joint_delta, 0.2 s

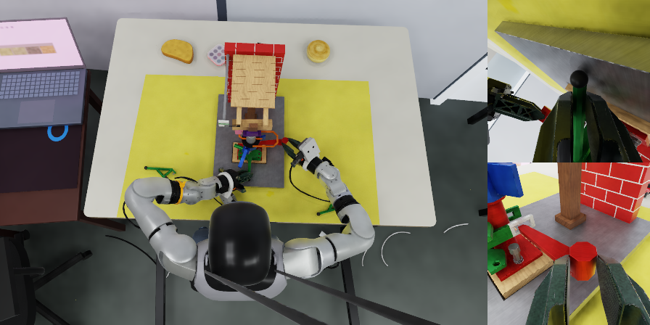R joints -30 -66 43 8 64 -12 22, 353 -147 76, 71 67 -24, 69 -73 0, 19. L joints -79 52 -108 -20 67 16 -9, 263 -27 33, 41 -74 -54, 50 67 -54, 9. Camera -5 0 1024, 30 -1 -96, 0 -100 1

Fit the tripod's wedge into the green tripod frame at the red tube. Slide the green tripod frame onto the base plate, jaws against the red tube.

R496503504492494504487481 L500500500500500500500491
